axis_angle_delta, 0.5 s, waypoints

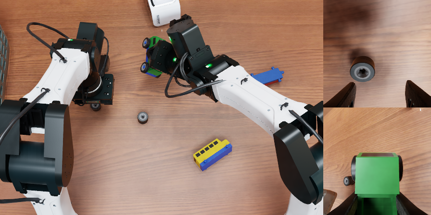R 439 47 124, 53 49 -69, -8 -78 -62, 31. L 351 194 51, -4 -5 -100, -6 -100 5, 45. Camera 24 60 916, 33 -3 -94, -4 -100 2

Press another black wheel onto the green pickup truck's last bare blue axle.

right position: 3.8 1.7 -3.6; rotation: -1.00 0.07 0.02 24.8; gripper: 0.0
left position: 0.0 1.6 -1.4; rotation: 0.89 -0.42 0.19 3.1
